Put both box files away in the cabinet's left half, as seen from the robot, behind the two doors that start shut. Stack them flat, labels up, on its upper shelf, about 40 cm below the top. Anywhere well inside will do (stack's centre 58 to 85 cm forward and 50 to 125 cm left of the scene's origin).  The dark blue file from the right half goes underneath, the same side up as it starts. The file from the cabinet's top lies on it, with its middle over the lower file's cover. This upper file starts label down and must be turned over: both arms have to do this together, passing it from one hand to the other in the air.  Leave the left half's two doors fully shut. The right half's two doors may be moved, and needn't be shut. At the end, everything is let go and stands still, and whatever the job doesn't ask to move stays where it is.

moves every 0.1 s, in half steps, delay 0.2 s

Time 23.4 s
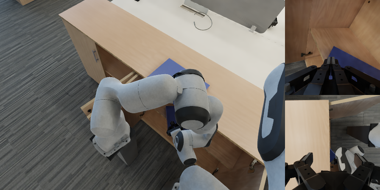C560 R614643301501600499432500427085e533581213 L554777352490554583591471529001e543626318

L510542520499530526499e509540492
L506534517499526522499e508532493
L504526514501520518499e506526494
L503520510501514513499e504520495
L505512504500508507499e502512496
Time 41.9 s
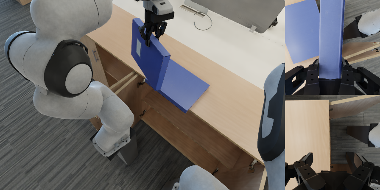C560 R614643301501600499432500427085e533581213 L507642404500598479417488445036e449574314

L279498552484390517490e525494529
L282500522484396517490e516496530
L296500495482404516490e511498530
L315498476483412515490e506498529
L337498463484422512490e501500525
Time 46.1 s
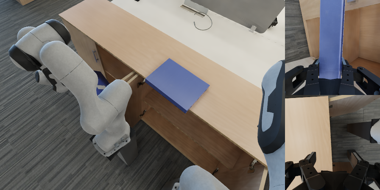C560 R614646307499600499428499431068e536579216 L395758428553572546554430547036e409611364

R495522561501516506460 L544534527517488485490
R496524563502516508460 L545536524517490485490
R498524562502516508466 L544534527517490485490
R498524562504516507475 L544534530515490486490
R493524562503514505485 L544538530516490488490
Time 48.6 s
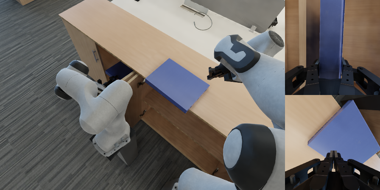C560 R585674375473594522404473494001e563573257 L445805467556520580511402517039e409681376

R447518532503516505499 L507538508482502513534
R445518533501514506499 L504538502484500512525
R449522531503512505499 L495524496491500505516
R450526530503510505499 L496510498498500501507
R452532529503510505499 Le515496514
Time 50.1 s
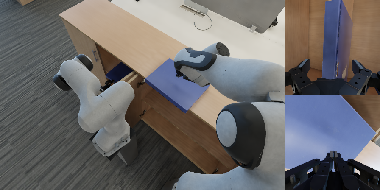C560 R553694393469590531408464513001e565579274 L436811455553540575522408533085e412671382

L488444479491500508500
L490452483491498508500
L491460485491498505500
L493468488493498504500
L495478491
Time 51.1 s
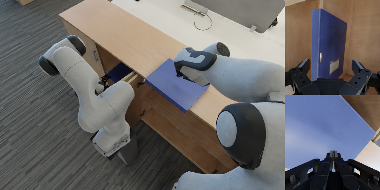C560 R553694393469590531407464513001e565579274 L432791449549553569531416544085e411643383

L495486496497500502500
L495488496
L496494498
hold
hold
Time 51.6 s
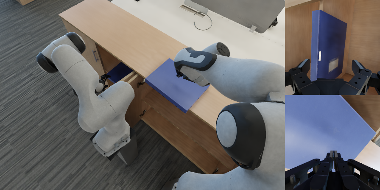C560 R553694393469590531407464513001e565579274 L431787448548556568532417546085e411639383

hold
hold
hold
hold
hold
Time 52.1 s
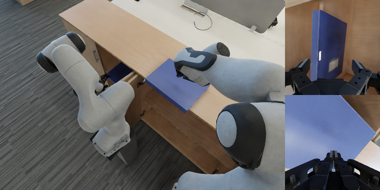C560 R553694393469590531407464513001e565579274 L431787447548556568532417546085e411639383

hold
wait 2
R500522500
R500540500
R502538503
R501528506
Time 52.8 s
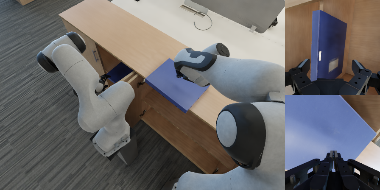C560 R553696392470590530407464513001e566579274 L431787447548556568532417546085e412639383

R499518505
R498516504
R499518503
R499514503
R499518503
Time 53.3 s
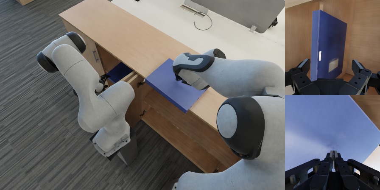C560 R553702392470590530407464513001e568581279 L431787447548556568532417546085e412639383

R499520505
R499518505
R498516504
R499514503
R499510503
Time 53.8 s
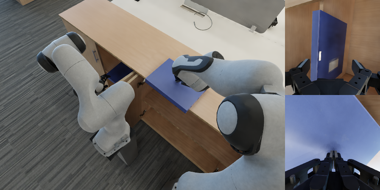C560 R553706392470590530407464513001e568583281 L431787447548556568532417546085e412639383

R499510503
R499508503
R499508503
R499508503
R499508503
R499508503
R499508503
R499508503
R499508503
R488508488
R476508475
R466508462
R466508460
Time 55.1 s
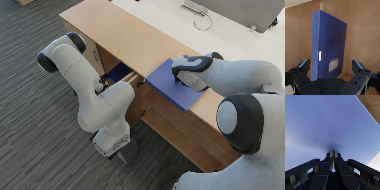C560 R553706392470590531407464513001e569583281 L431787447548556568532417546085e412639383

R470508462
R471508464
R477488470
R486466480
R507440489502506511540
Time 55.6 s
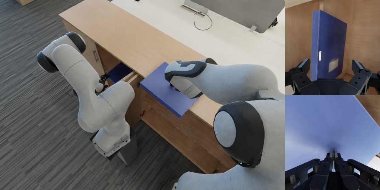C560 R545706384470590531408464513001e565580276 L431787447548556568532417546085e412639383

R521432488503512521540
R538456482506516529540
R538478482505516532540
R537490480506518534540
R541486482507518535540
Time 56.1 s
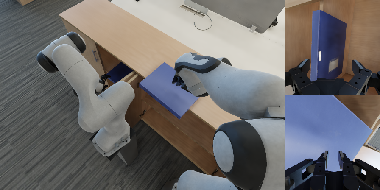C560 R548694379460584536416451521026e561575264 L431787447548556568532417546085e412639383

R541480482509518534540
R538484482507518535536
R540484481506518534527
R539484479509518534518
R540484469511518533509
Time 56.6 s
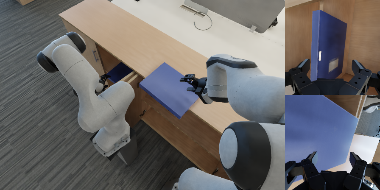C560 R559690374443567548440426531071e563574260 L431787447548556568532417546085e412639383

R538488458515516533500
R533494447518512529500
R530494445519510528500
R526498442519508524500
R526498442521508520500
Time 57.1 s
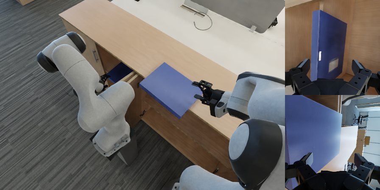C560 R568688364434542562469409528085e566573257 L431787447548556568532417546085e412639383

R522506440521506520500
R518512440521506520500
R511526444519506516500
R504534449518506515500
R490544457514506512500
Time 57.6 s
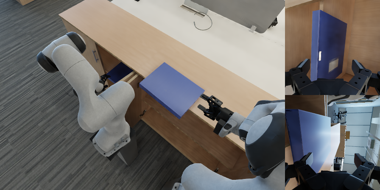C560 R573689348433518572488402513085e575575257 L431787447548556568532417546085e412639383

R488550465512506509500
R491534482507504503500
R492528491504502502500
R493528492503502501500
R487538489504504502500
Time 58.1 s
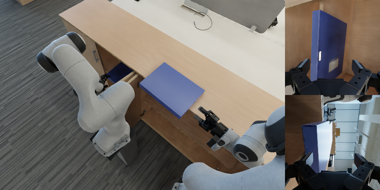C560 R571698339435504576498400504085e589581265 L431787447548556568532417546085e412639383

R493528492
R499518498
R499514498502502499500
R495520496
R495520496503502501500
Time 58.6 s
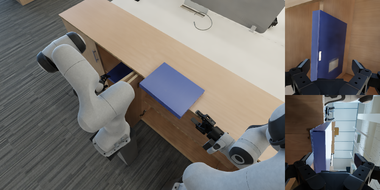C560 R568704336436502577499400502085e595585268 L431787447548556568532417546085e412639383

R499516498
R500516500
R498518497502502499500
R499512498
R503506501
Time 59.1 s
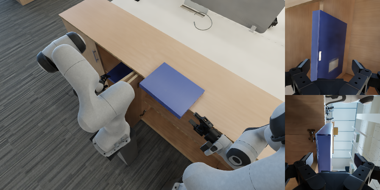C560 R566707335436501577500400501085e598588271 L431787447548556568532417546085e412639383

R507502503
R505504501
R504504502
hold
hold
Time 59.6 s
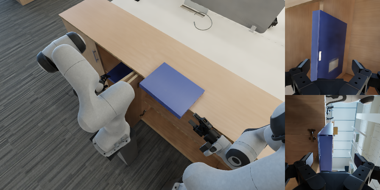C560 R566708335437500577500400500085e600589271 L431788447548556568532417546085e412639383

hold
hold
hold
hold
R483512506500490500500 L497474499500504500500
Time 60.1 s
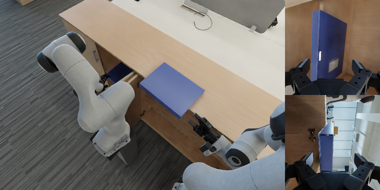C560 R566709335437500578500400500085e600590272 L431788447548556568532417546085e412637383

R466524513500482500500 L495448499502508499500
R462526518501482502500 L492424495502510499500
R474516518501490502500 L493422492501510497500
R479508512500494500500 L497426490501510497500
R479504515 L496426493502512496500
R479504520 L493426492502512496500
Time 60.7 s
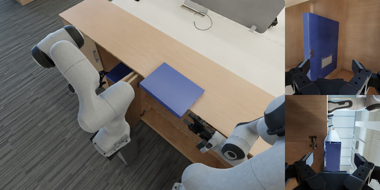C560 R559713338429500570500400500085e602594278 L430773447552555565534416543085e413626380

R483502518 L494426490501512497500
R490502511 L497452490499508498500
R488502512 L500450493499508498500
R486502515 L500444493500510496500
R481502519 L494424494500512496500
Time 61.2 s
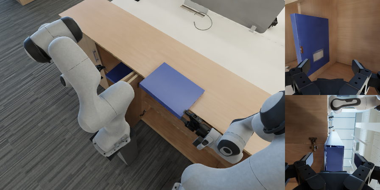C560 R555714342428500569500400500085e600595280 L428757446559553561537415538085e417613375

R487500513 L494446494499508498500
R496500505 L504454491497508495500
L510448489496510493500
L504422491496512493500
L498444492495508496500
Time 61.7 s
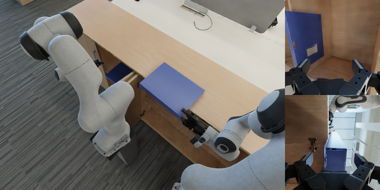C560 R552714345428500569500400500085e600596282 L428743446565551556537414536085e421604371

R500498500500500500460 L510454489491510494500
R500498500500500500460 L514450489489512490500
R500498500500500500460 L514424492488514488500
R500500500500500500460 L505446492491508494500
R499474498503500498460 L519446489486512488500
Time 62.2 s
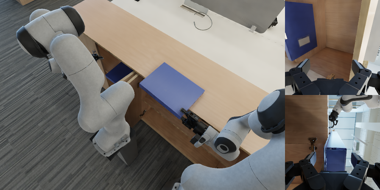C560 R552714345428500569500400500068e599595281 L430727445574549547534414537085e426596366

R499448498505498497460 L536430485477516481500
R503414501514498492460 L538404486473520479500
R506398506521498488463 L532408488473518479500
R511416510526498484463 L538424482472518477500
R515442510528498481463 L536426485473518479500
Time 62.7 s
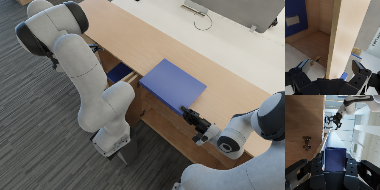C560 R553703345427499569495400493037e593588276 L437707442585544529527416548085e431590362

R516462511529498482490 L536428485474516483500
R516466511527498486490 L536434483476514487500
R512472509520498490490 L529454482480510491500
R512472509519498489490 L533456480479510492500
R512470509524498486490 L537452476476512491500
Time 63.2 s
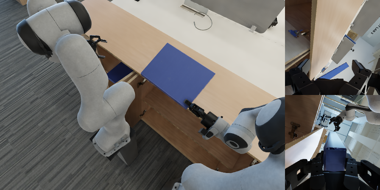C560 R557690348426494567480407470037e586581268 L447689439594532508520425563085e435587361

R512470509521498488490 L535454477480512494500
R511476507520498490490 L537458476479512496500
R511480507522498487490 L541460468476512498500
R511480507522498489490 L544462469477512497500
R512484509524498486490 L544464469478510499500
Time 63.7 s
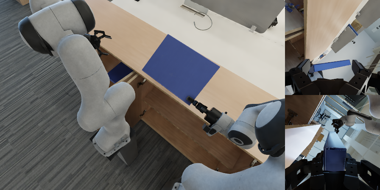C560 R559684351424492564469417453037e585580267 L456678433596526493522437574085e439585359

R511486507529498482490 L544466464477512500500
R508490505520498490490 L528480474485508502500
R508492505520498490490 L529482475486508504500
R508492505527498483490 L534480468480508502500
R512490509531496481490 L550474458477512505500
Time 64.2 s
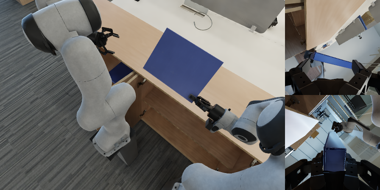C560 R562681353422489561460433437037e586581267 L467669427595523480529450582085e445581356

R513490511531496481490 L550474463479510508500
R512492509531496481490 L544476461478510506500
R511492507531496481490 L543478460477510505500
R511492507532496483490 L546476460478510506500
R511492507532498483490 L546476460478510506500
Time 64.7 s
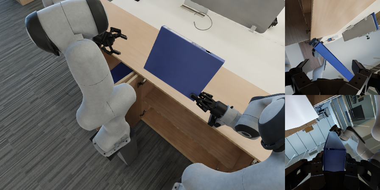C560 R564680355418488556452461422037e588582269 L479663417592520467538468587085e451578351

R511492507531498481490 L546474460480510505500
R511490507529496482490 L544476464479510503500
R508492505517496490490 L527486479488506503500
R504496502511498496490 L524488481490504503500
R503498501511500496490 L520488479488504503500
